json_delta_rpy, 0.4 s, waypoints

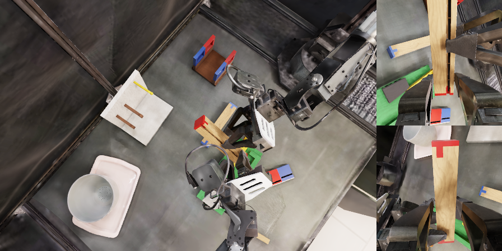R 73 -75 210, 31 74 -60, 39 -68 -63, 28. L 26 -59 182, 37 -67 -64, -30 -74 60, 28. Camera 97 35 766, 12 -14 -98, -77 -64 0

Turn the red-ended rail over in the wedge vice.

{"right": {"position": {"x": -0.2, "y": 0.0, "z": 0.0}, "rotation": {"roll": 0.1, "pitch": 0.2, "yaw": -0.1}, "grip": 0.00}, "left": {"position": {"x": 0.1, "y": -0.2, "z": 0.5}, "rotation": {"roll": -0.1, "pitch": 0.0, "yaw": 0.0}, "grip": 0.66}}
